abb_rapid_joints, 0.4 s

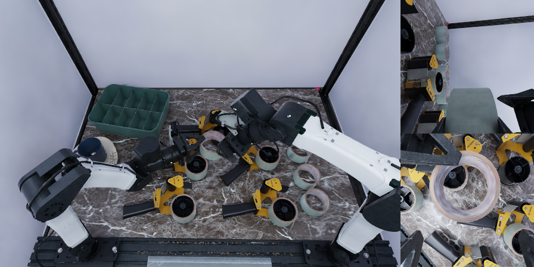R joints 54 100 101 -59 -1 -1, 271 -55 247, 31 43 -85, 79 -61 -1, 94. L joints -46 101 41 56 17 -85, 308 31 187, 49 -87 -6, -2 -8 100, 48. Camera -121 12 860, 57 3 -82, 2 -100 -2
T_ROB_R: MoveAbsJ [53.8,99.6,100.9,-59.4,-0.9,-1.0], vmax, fine, tool0;
T_ROB_R: g_MoveTo 93.6;
T_ROB_L: MoveAbsJ [-46.2,100.9,40.5,56.0,16.8,-84.9], vmax, fine, tool0;
T_ROB_L: g_MoveTo 47.5;

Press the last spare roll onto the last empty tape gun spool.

T_ROB_R: MoveAbsJ [53.9,105.2,104.8,-58.9,0.4,-1.0], vmax, fine, tool0;
T_ROB_R: g_MoveTo 94.6;
T_ROB_L: MoveAbsJ [-49.9,106.0,39.4,64.0,12.2,-88.7], vmax, fine, tool0;
T_ROB_L: g_MoveTo 31.7;
